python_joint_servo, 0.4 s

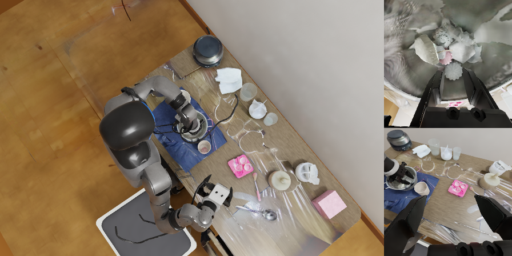R joints 13 -35 -69 -50 13 75 84, 163 -273 205, 75 32 -58, 37 -93 -3, 82. L joints -92 19 -91 8 90 -65 -12, 236 -41 34, 15 -16 -98, 98 19 12, 30. Camera 81 -214 1182, 12 17 -98, 80 -60 0
right.servo_j([0.227, -0.613, -1.207, -0.864, 0.234, 1.315, 1.461])
right.gripper.move(0.082)
left.servo_j([-1.602, 0.330, -1.582, 0.131, 1.566, -1.134, -0.212])
left.gripper.move(0.030)

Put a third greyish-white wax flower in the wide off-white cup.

left.servo_j([-1.896, 0.398, -1.541, 0.152, 1.512, -1.417, 0.155])
left.gripper.move(0.019)
